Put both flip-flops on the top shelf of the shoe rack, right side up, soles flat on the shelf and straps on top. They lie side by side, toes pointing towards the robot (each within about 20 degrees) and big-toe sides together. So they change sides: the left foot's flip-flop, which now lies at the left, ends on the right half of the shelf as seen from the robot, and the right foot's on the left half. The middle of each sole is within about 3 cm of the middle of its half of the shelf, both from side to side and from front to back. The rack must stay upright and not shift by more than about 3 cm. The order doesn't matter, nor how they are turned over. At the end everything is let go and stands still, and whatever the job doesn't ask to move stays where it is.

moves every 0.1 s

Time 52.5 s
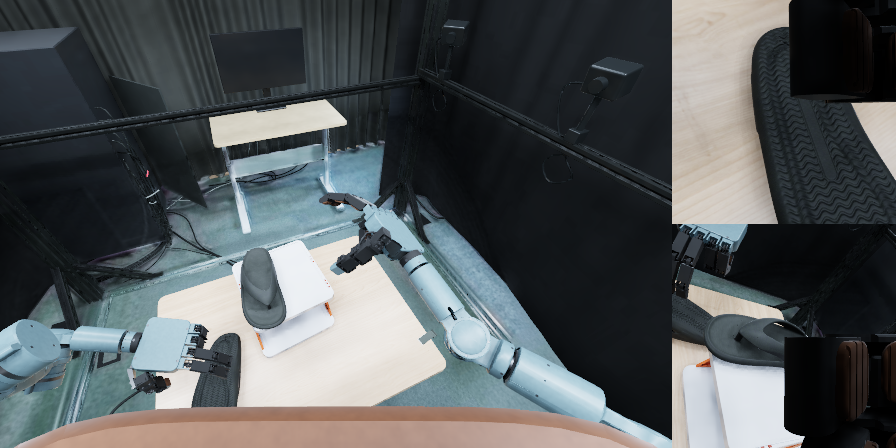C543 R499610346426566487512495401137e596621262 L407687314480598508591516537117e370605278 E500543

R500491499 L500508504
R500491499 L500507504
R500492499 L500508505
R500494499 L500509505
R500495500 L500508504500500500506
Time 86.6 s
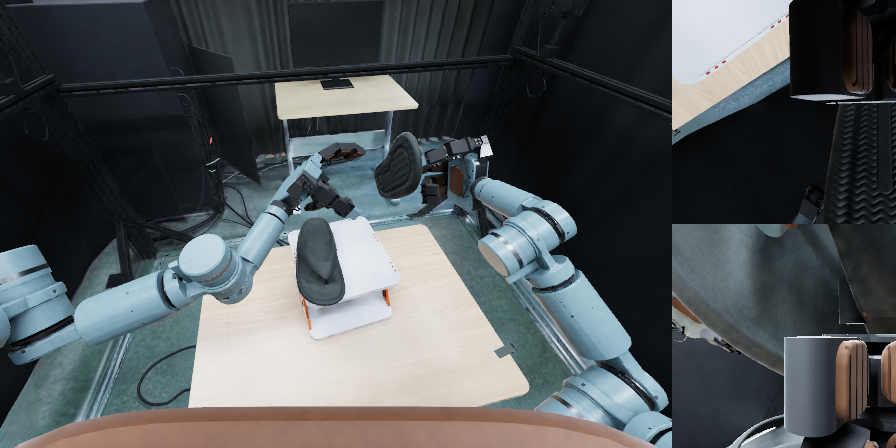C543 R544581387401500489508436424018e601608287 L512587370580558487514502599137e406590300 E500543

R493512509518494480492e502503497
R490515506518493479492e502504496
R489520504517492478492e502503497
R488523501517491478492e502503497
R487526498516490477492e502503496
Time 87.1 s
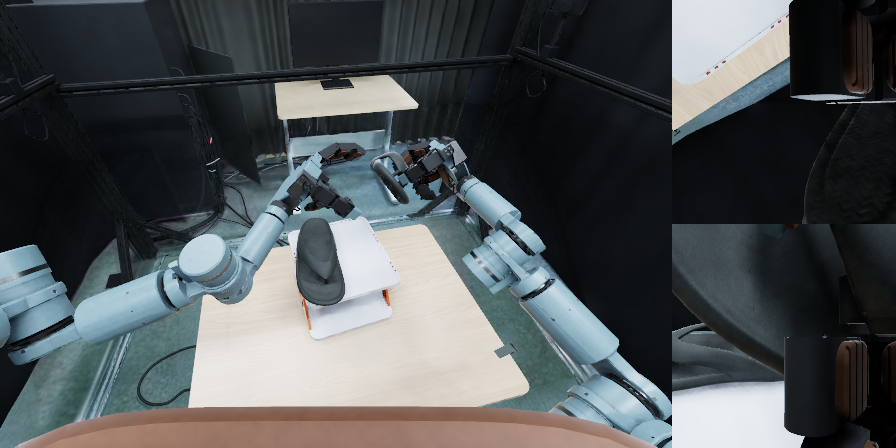C543 R537590389414547482501466406018e602610285 L512587370580558487514502599137e406590300 E500543

R487529495515489477492e502503497
R486531492515489478492e502503496
R487534490513489479492e502503496
R488536488512488479492e502503497
R490535487511487482492e502502497
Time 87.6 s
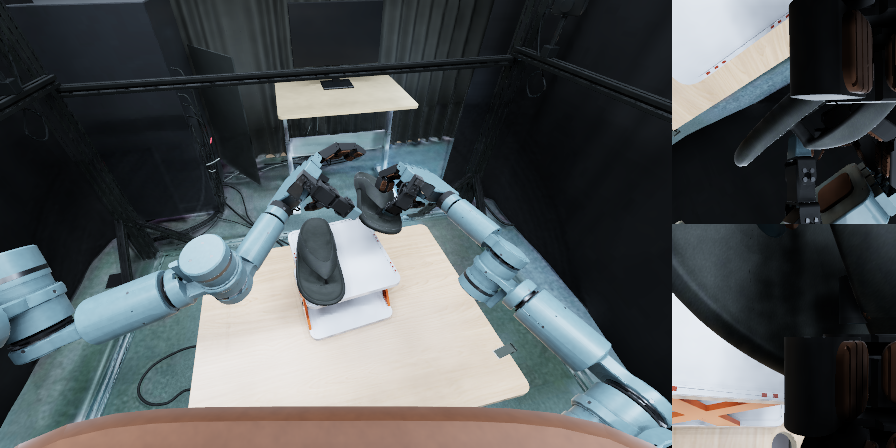C543 R530608383445582484514490402018e603611283 L512587370580558487514502599137e406590300 E500543

R491535486510488483492e502502497
R493533486509489484492e501502497
R494530485507489487492e502502498
R496528487506490489492e501502498
R497523488505492491492e501501498
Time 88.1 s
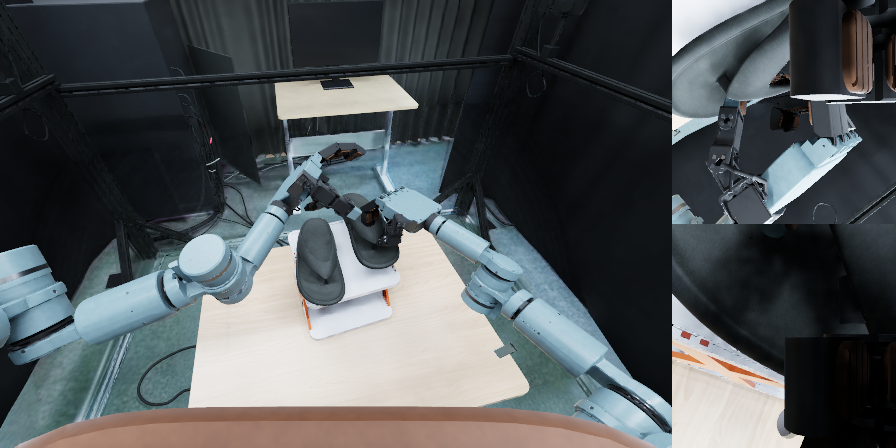C543 R526624376472595489533499406018e604612282 L512587370580558487514502599137e406590300 E500543

R498519490504494493492e501501498
R498514493502495495492e500501499
R499507496501497497492e500500500
R500503499e500500500
hold
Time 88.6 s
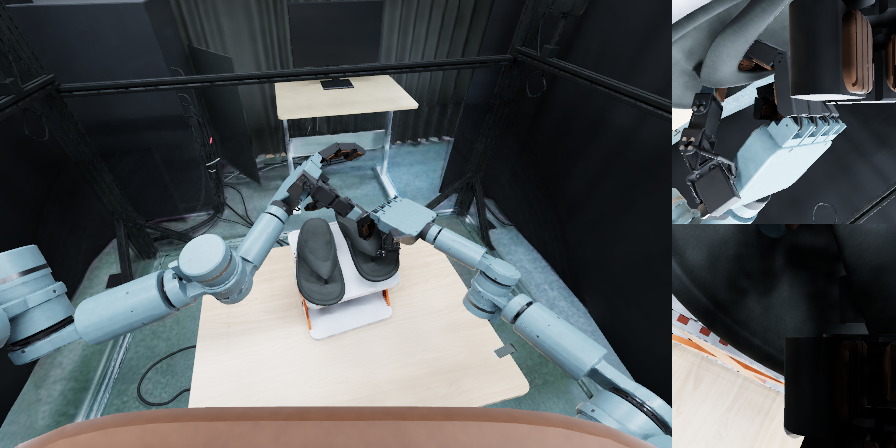C543 R526630373480598491539500408018e605613281 L512587370580558487514502599137e406590300 E500543

hold
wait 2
R500502499
R500503499
R500503499
R500504499
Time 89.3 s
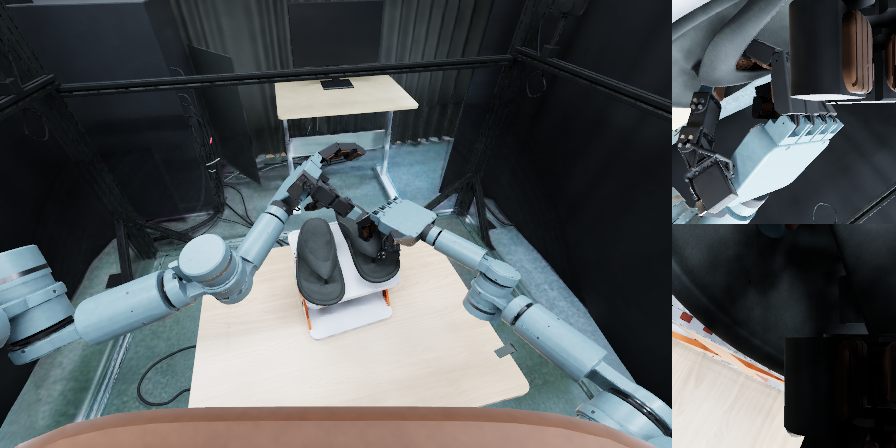C543 R526630373480598492539500408018e604613281 L512587370580558487514502599137e406590300 E500543

R500503499
R500502500
R500502500
R500502499
R500502499500499500492
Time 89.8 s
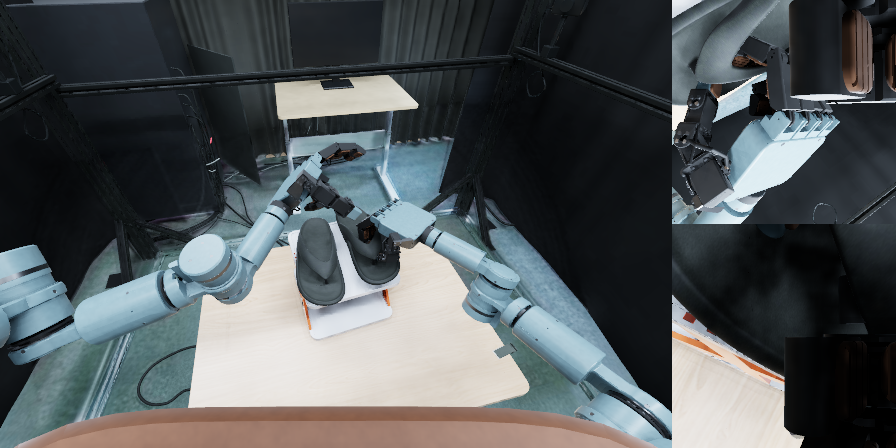C543 R526632372480598491539500408018e604613280 L512587370580558487514502599137e406590300 E500543

R500502500
R500503500
R500502499
R500502499
R500503500
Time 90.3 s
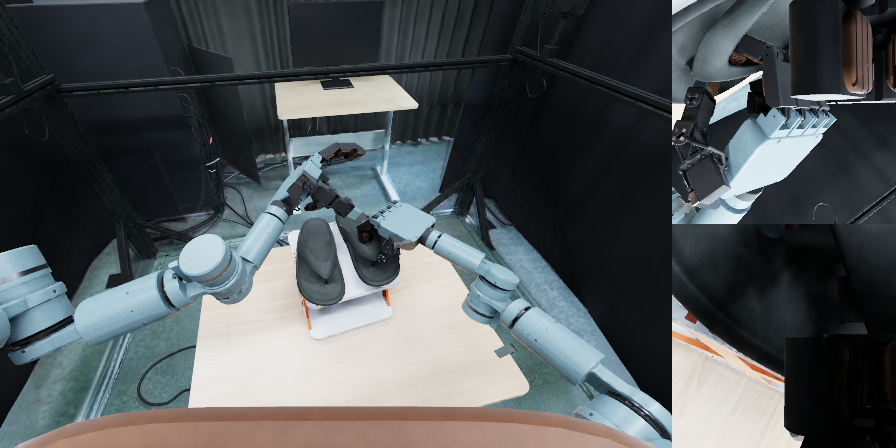C543 R526633372480598492540500408018e604614280 L512587370580558487514502599137e406590300 E500543

R500502500
R500502499
hold
hold
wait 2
R499502500499499501492
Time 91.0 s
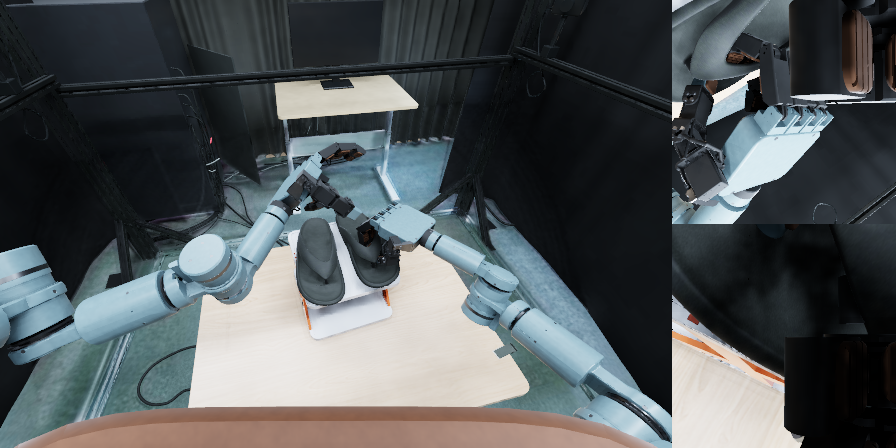C543 R526634372480598491540500408018e603614280 L512587370580558487514502599137e406590300 E500543

R499503500
R499503500499499501492
R499503500
R500503501500500501492
R499503500500500502492
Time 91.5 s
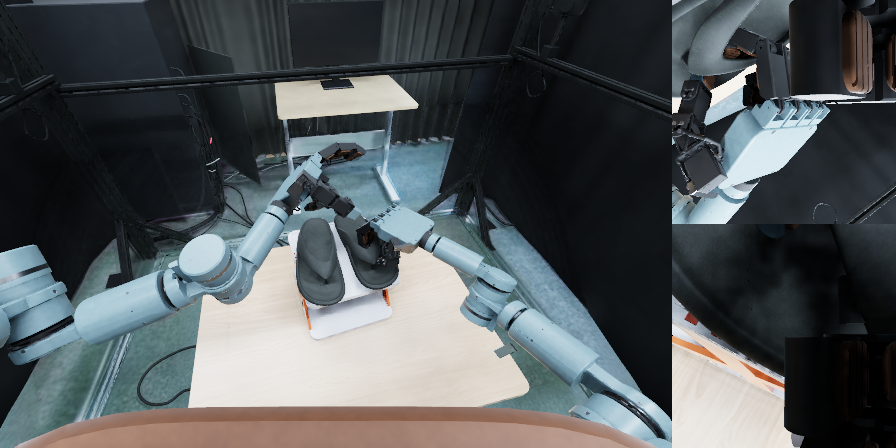C543 R526636372478597490541500409018e602614280 L512587370580558487514502599137e406590300 E500543

R499502500
R500502500
R500502500
R500502500
R500503500
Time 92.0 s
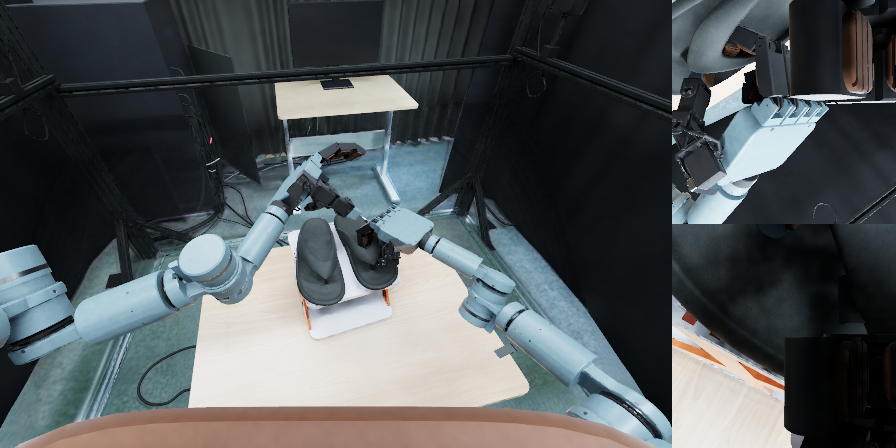C543 R526637372477597490541500409017e601614280 L512587370580558487514502599137e406590300 E500543

hold
hold
R500502500
R500503500
R500503500
